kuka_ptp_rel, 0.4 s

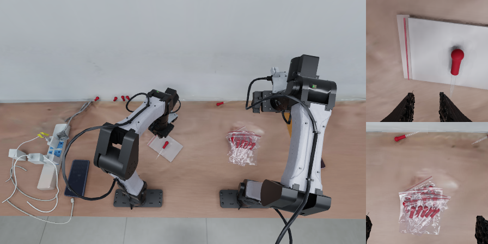R joints -13 77 98 -85 -7 -11, 274 -259 301, 46 2 -89, 1 -100 -2, 94. L joints -22 96 70 -71 -8 10, 256 144 87, -5 17 -98, -54 -83 -12, 26. Camera -105 28 859, 48 1 -88, 1 -100 -1

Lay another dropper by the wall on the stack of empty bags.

L: PTP_REL {A1 10.98, A2 -7.27, A3 -11.16, A4 20.01, A5 2.90, A6 5.50}
L: GRIP(24.5)
